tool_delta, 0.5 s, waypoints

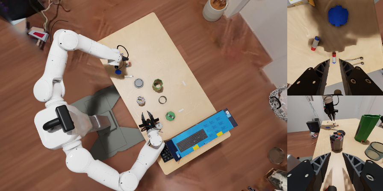R 13 1338 53, -30 51 81, 94 0 35, 36. L -179 1356 490, 5 95 32, -99 0 13, 24. Camera 1407, 0 99 14, 100 0 0

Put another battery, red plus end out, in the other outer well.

R500500500500500500499 L503501540500499500506
